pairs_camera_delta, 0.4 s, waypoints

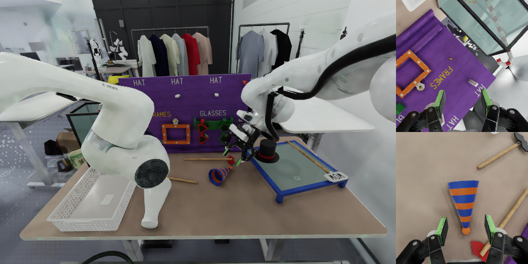R 141 116 751, -52 82 23, -68 -56 48, 60. L -218 -14 655, -37 -28 88, -73 -50 -47, 59. Camera 558, -4 -87 -48

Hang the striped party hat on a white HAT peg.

R: position x=-30 y=+57 z=+20 rotation rx=-0.7 ry=+0.1 rz=+0.3 grip=+1 | L: position x=-5 y=+2 z=-4 rotation rx=-0.1 ry=+0.4 rz=-0.8 grip=+1
